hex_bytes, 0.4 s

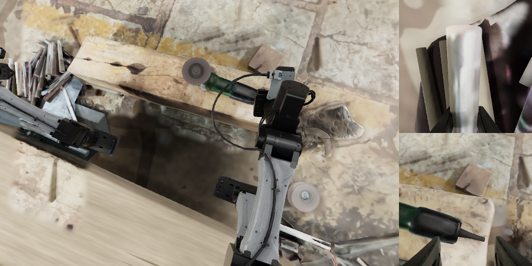R 135 663 195, 6 72 69, 100 0 -8, 45. L -974 932 399, -18 94 29, 98 19 0, 20. Camera 872, -10 99 12, 99 10 0

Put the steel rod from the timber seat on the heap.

8008008008008008008E37DB80F873800800800FFF
